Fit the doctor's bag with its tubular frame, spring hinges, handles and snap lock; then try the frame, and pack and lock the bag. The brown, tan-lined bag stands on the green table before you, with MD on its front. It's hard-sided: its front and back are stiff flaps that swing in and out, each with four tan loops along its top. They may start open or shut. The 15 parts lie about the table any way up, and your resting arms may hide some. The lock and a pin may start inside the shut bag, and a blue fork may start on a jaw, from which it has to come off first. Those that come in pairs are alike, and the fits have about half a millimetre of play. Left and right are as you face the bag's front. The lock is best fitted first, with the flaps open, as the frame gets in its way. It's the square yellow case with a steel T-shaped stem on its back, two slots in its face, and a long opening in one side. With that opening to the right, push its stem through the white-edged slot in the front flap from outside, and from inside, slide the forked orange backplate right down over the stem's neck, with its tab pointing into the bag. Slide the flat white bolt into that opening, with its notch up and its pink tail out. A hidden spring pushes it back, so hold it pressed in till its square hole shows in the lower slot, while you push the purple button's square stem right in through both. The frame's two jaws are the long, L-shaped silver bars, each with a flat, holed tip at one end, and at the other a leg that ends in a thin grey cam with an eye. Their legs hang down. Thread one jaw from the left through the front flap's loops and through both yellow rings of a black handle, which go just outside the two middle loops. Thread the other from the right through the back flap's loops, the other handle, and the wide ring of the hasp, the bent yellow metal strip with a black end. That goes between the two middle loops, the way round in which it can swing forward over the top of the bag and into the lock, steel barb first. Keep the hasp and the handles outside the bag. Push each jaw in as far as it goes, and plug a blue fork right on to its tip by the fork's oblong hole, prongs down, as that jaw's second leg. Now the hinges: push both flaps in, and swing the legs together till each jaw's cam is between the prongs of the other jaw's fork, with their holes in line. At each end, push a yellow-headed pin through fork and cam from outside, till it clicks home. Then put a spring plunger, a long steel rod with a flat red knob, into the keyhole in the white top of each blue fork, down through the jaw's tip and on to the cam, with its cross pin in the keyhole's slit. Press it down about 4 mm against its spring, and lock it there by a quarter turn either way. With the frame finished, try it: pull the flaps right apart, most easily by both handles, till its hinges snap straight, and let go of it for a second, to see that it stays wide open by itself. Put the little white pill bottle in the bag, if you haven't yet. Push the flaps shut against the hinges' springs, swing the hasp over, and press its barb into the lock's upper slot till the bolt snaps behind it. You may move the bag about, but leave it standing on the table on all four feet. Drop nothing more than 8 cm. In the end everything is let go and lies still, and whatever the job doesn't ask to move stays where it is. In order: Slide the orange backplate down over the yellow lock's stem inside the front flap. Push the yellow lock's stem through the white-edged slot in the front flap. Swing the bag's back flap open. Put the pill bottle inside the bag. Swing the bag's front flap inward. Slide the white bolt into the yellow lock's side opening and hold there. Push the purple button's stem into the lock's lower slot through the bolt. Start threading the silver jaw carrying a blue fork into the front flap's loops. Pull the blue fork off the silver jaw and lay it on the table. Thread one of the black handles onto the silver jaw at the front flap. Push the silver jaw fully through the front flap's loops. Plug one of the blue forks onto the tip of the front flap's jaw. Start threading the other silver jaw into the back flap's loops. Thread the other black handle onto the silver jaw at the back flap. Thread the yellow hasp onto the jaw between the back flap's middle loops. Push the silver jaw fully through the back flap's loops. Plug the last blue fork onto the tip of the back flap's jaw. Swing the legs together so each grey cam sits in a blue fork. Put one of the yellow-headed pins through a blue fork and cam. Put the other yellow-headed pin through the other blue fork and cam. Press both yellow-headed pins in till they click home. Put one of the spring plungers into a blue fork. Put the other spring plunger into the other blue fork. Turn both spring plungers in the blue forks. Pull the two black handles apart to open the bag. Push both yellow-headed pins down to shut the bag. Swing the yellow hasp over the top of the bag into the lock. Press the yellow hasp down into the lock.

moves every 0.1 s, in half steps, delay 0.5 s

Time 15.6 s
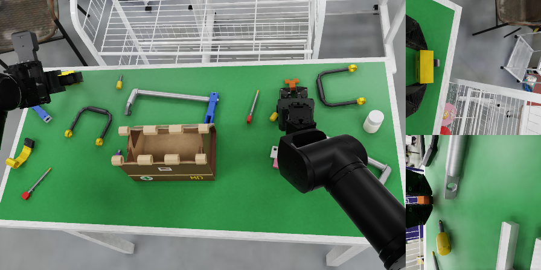C564 R524718374506559581400500507011e551648249 L371717398494579561600500509046e372646280

R500442480 L500438484
R487426473508490501490 L516426466503500492490
R472428467514480502490 L536438442502502484490
R472460469514478502490 L541468433502502480490
R470478483514480502490 L542484443502500480490
R472490487512480503490 L544498443500500480490
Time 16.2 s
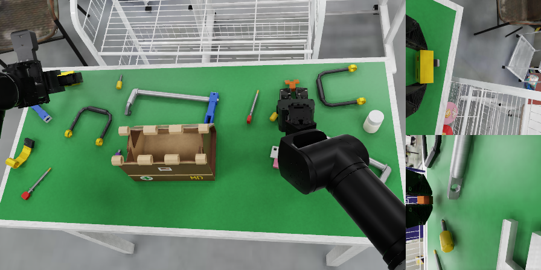C564 R525713371506560580400501507011e554646246 L371711396494580560600501509046e371648278

R483498490508486503490 L530496460500500486490e490528467
R487496489510488501490 L525498459502500486490e484526462
R479492488512482503490 L526498449502500482490
R476494485512480503490 L539502439499500478490
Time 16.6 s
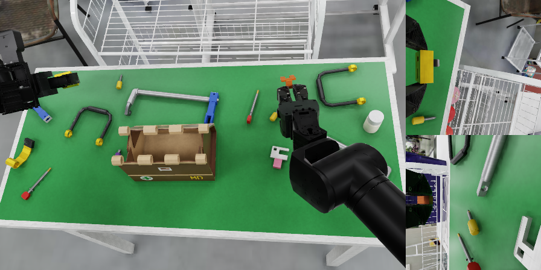C564 R520703367494551586400499493011e561642240 L380703384505579561599488507046e369655271

R487496489508488501490 L523498459500500486490
R485498490508486501490 L523498457500500484490e477520456
R479490490512480501490 L530496446501500478490e469522443
R480494486512480501490 L528508432499502478490
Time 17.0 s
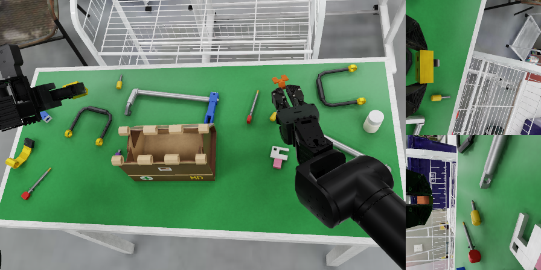C564 R516701365484545588401499483011e563642237 L387702376515578561597477506046e368661264

R489498491508488499490 L521504453500502486490
R489496491508486499490 L515498456500500484490
R481488488510480499490 L526494443501500478490e468512435
R482490486512480499490 L524502431499500476490e461512420
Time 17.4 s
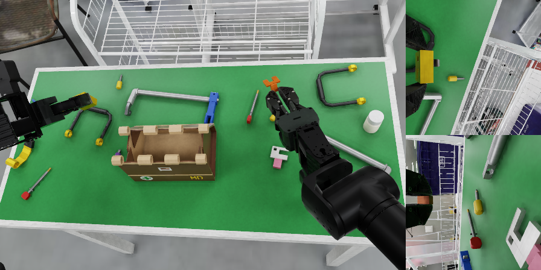C564 R512699363473537589404500471011e564643234 L395701366526574562593462505046e369667256

R489494493508488499490 L513508452499502488490
R489496493506486497490 L513502454498502486490
R479488488510480497490 L516492444501500478490
R479484488512478499490 L518500429501500474490e486508417
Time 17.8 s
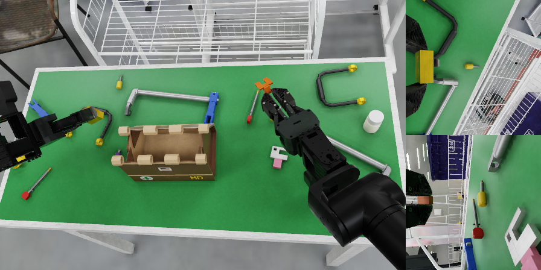C564 R507697360460530587410503457011e564643232 L401700355540568562585447504046e367672244

R477486489512478499490 L516500428499500474490e482502415
R479488488512478497490 L514500426499502476490
R479486488512478497490 L516498426501502476490
R489492495508488497490 L507500453500500486490
